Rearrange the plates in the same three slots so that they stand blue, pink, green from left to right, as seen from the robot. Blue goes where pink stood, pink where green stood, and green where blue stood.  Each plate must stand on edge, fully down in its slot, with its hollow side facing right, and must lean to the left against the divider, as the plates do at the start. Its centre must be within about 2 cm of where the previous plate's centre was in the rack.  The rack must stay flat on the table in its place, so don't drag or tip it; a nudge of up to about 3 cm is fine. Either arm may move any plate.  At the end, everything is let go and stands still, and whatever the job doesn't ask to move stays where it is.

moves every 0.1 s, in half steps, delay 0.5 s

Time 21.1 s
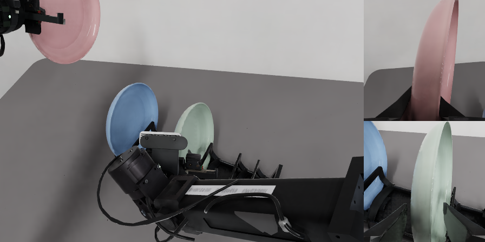C545 R499625353518544588598493484038 L432564390511539591598508485011

R502506502500500502490
R502504500501500506490
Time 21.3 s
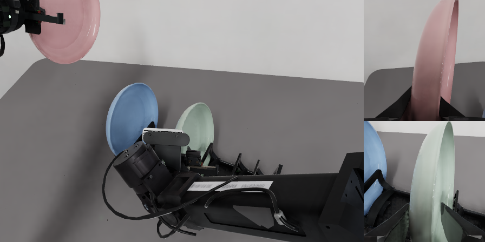C545 R499626356516544588599495484033 L432564390511539591598508485011

R504500499503500508490
R504498499503500510490
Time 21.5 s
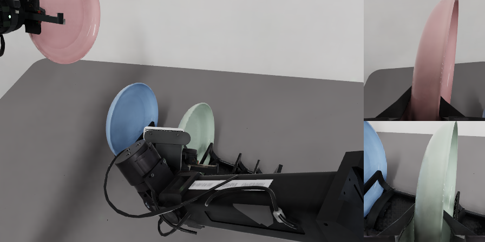C545 R499626356516544588599496484014 L432564390511539591598508485011

R502494500502500510490
R498482500502498510490
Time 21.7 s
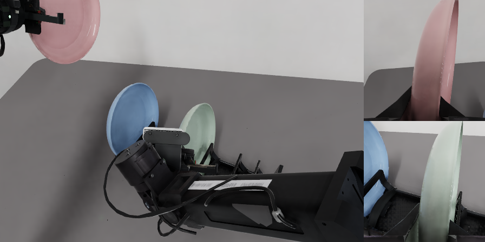C545 R499626356516544589599495485010 L432564390511539591598508485011

R496468503503498510490
R493448505503500508490
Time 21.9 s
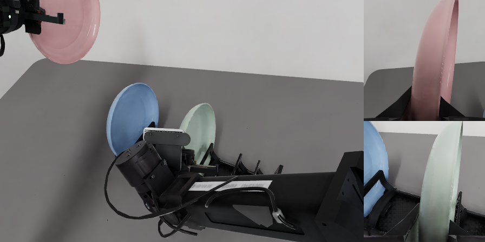C545 R499626356515543589599497485010 L432564390511539591598508485011

R487436508
R483422509
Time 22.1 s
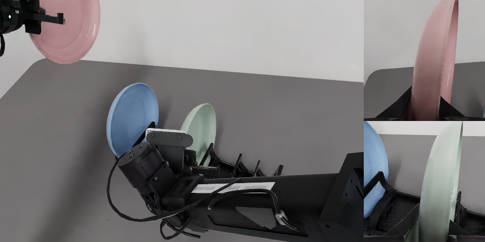C545 R500626356515543589599499484010 L432564390511539591598508485011

R483420507
R485416506
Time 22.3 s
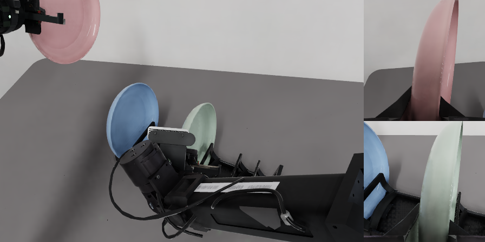C545 R500623356513542590599501485010 L432564390511539591598508485011

R484412504
R501412496500500498490
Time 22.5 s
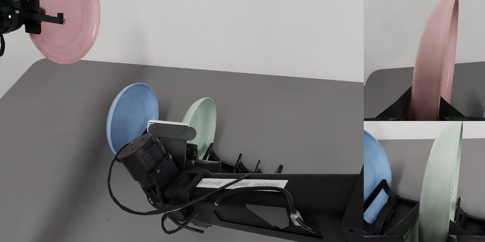C545 R499620357513542590599502484010 L432564390511539591598508485011

R519416489497500494490
R545446477497502492490
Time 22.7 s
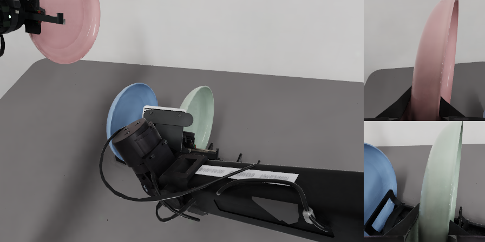C545 R498612358513542590599503485010 L432564390511539591598508485011

R564470468497502492490
R560490471497502492490
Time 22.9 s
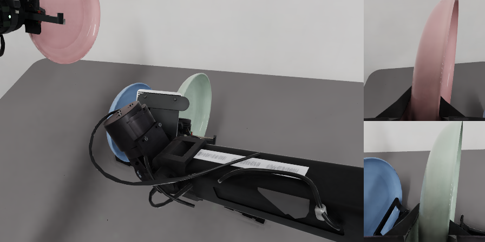C545 R495602359512542590599504485010 L432564390511539591598508485011

R553512474499500492490
R553532474499500494490
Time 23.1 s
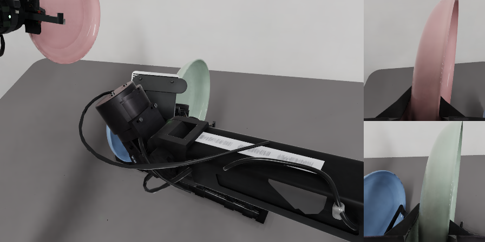C545 R495596358512543590599503485010 L432564390511539591598508485011

R549536476499500496490
R531516489
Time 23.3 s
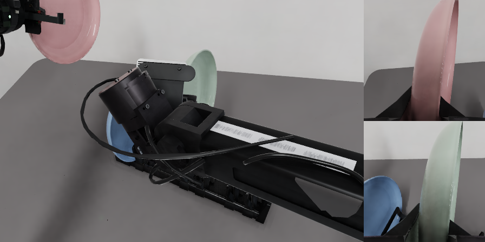C545 R501591354513544589599501485010 L432564390511539591598508485011

R519514495502500502490
R516518496
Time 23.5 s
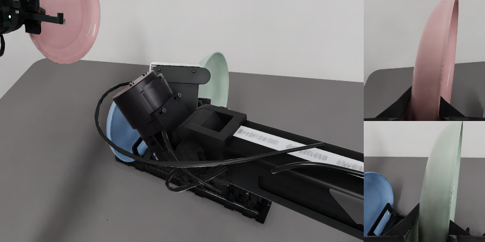C545 R505591352514544589599499485010 L432564390511539591598508485011

R515522494500498500490
R514514496
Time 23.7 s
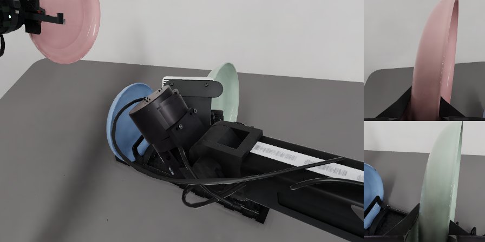C545 R510595349515545588599495485010 L432564390511539591598508485011

R510510497502500502490
R508508499
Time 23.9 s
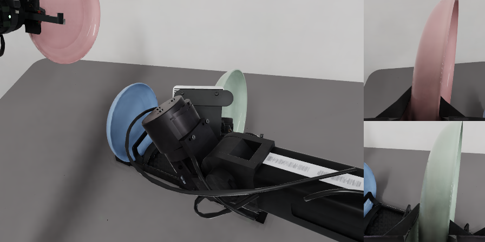C545 R514597348516545588599494485010 L432564390511539591598508485011

R508506499502500502490
R508504499
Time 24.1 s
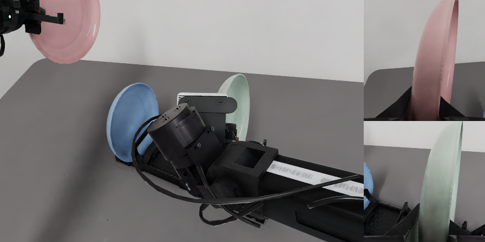C545 R515600347517545588599493485010 L432564390511539591598508485011

R508504499502500502490
R506504499
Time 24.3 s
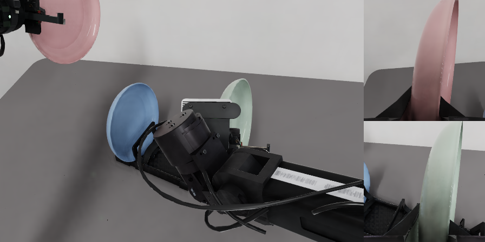C545 R517602346517546587599492485010 L432564390511539591598508485011

hold
R500496502
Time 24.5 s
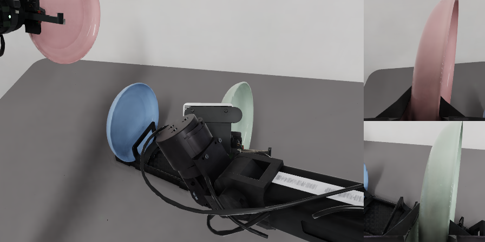C545 R518604345517546587599492485010 L432564390511539591598508485011

R501494504
R501494504
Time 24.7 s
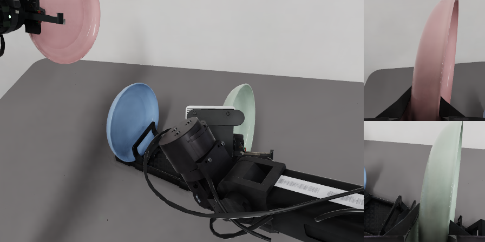C545 R519605345517546587599492485010 L432564390511539591598508485011

R498494502
R498494502
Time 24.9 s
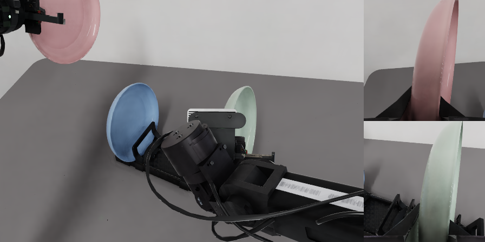C545 R519606345517546587599491485010 L432564390511539591598508485011

R498496502
hold
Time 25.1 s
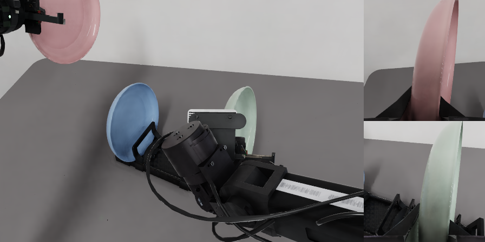C545 R519605345517546587598491485010 L432564390511539591598508485011

hold
hold
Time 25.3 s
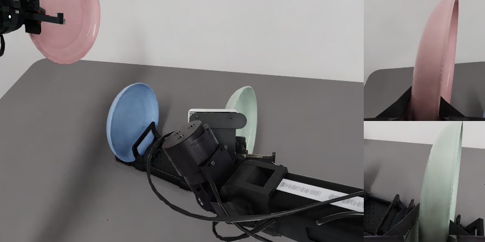C545 R519605345517545587599492485010 L432564390511539591598508485011

hold
R502500500504498497490
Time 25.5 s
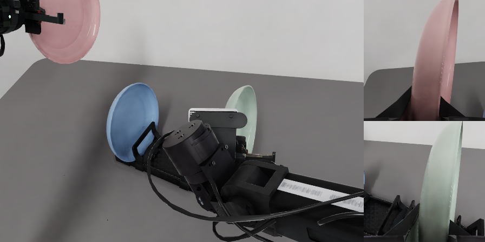C545 R519605345517545588599492485010 L432564390511539591598508485011

R502500500510498497490
R502502500512500496490
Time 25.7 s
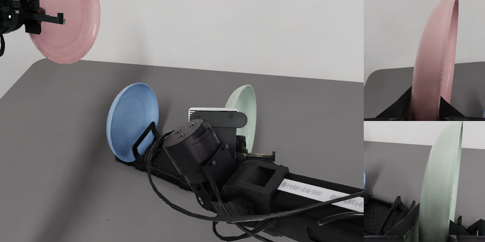C545 R519605345517545588599493485010 L432564390511539591598508485011

R506504501514500496490
R510514498510502497490
R510526497506502499490
R514542496
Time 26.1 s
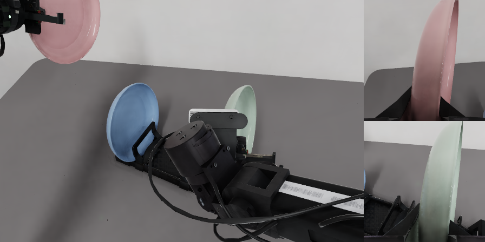C545 R519605345516543589599492486010 L432564390511539591598508485011

R515556494
R510538497
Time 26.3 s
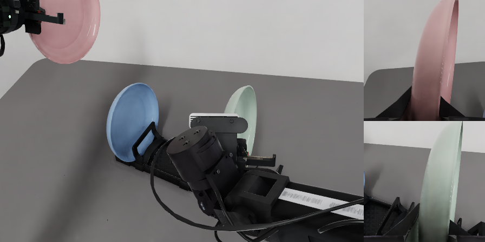C545 R520606345516541590599492486010 L432564390511539591598508485011

R506530499
R506532499
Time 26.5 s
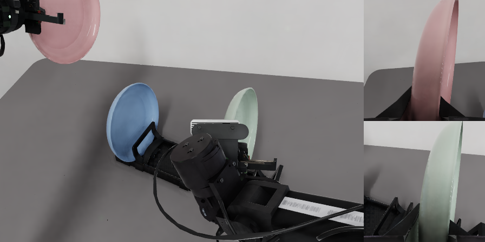C545 R521608345516539591599491486010 L432564390511539591598508485011

R508540497
R504528497
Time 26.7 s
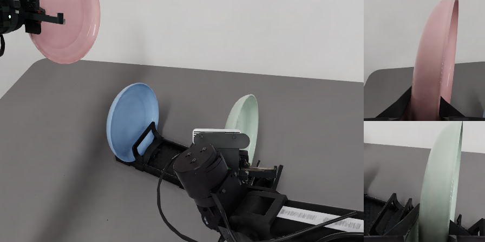C545 R522614344517538591599491486010 L432564390511539591598508485011

R500520500500498498490
R500520500
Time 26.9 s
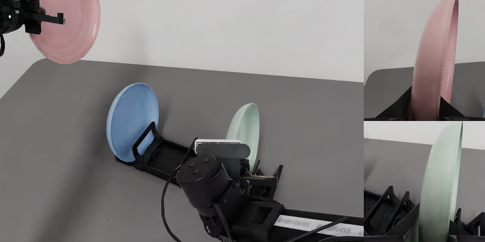C545 R522617344517538591599492485010 L432564390511539591598508485011

R500520498497498496490
R500518498497498496490
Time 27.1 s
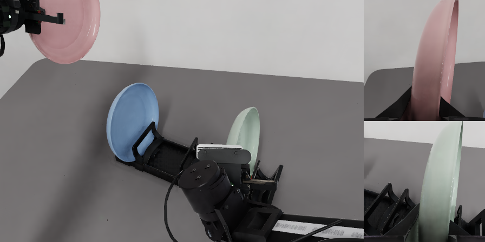C545 R524621343517538591598491485010 L432564390511539591598508485011

R500518498
R500520498499498496490
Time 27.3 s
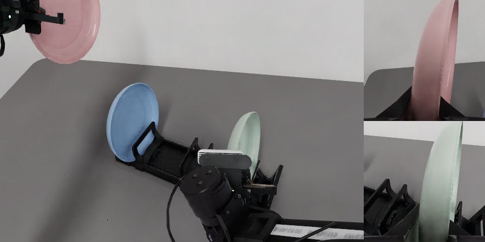C545 R524622343517538591598491485010 L432564390511539591598508485011

R500518498
R500510500
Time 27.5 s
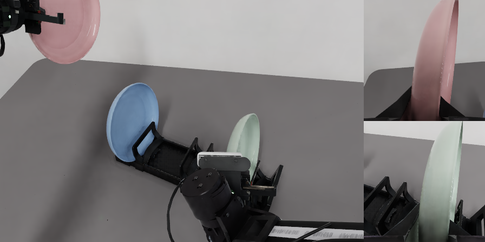C545 R524624343517538591598490486010 L432564390511539591598508485011

R500504500
R500504500
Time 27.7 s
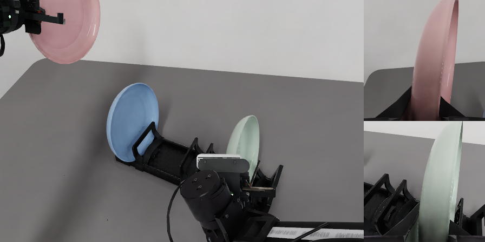C545 R524626343517539591598489486010 L432564390511539591598508485011

R500504498
R500504498
